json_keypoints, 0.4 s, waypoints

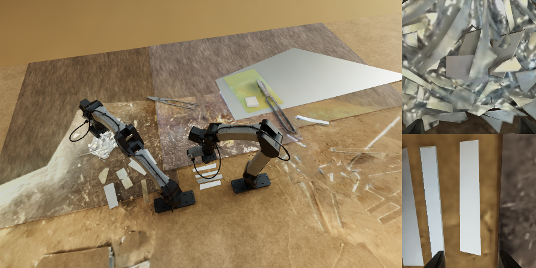R 147 4 90, 7 9 -99, 100 -1 7, 33. L 432 509 105, 18 14 -97, 63 -77 1, 57. Camera -450 184 1130, 58 -15 -80, -24 -97 0
{"right": {"points": [139.1, -6.8, 209.7, 120.4, 4.0, 88.7, 173.6, 3.5, 92.1]}, "left": {"points": [410.3, 492.2, 222.3, 456.5, 479.3, 105.7, 407.6, 539.0, 105.3]}}

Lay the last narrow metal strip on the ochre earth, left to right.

{"right": {"points": [139.4, -6.5, 212.0, 121.2, 4.6, 91.0, 173.8, 4.2, 94.5]}, "left": {"points": [410.3, 492.2, 222.2, 456.4, 479.3, 105.6, 407.5, 538.9, 105.1]}}
